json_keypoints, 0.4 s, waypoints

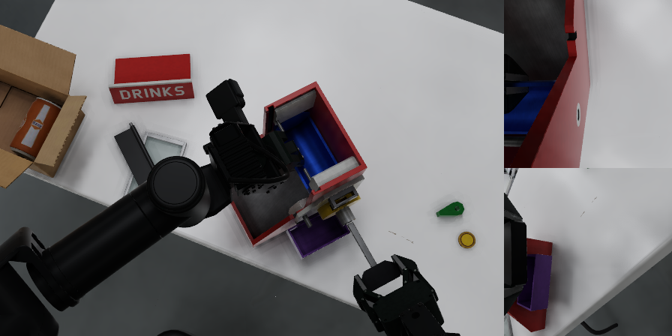R 369 -79 137, 46 46 -76, -79 60 -12, 60. L 483 117 117, 40 -30 -86, 69 -52 50, 6. Camera 217 66 1075, 23 11 -97, 42 -91 0
{"right": {"points": [313.3, -134.8, 228.0, 400.5, -103.1, 142.0, 337.1, -55.2, 132.6]}, "left": {"points": [435.4, 153.4, 221.2, 492.3, 110.1, 124.0, 474.6, 123.5, 111.0]}}

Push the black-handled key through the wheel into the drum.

{"right": {"points": [309.6, -130.7, 226.2, 396.5, -98.9, 142.4, 342.3, -58.1, 130.1]}, "left": {"points": [435.3, 153.2, 221.1, 490.2, 111.4, 122.5, 476.5, 121.8, 112.4]}}
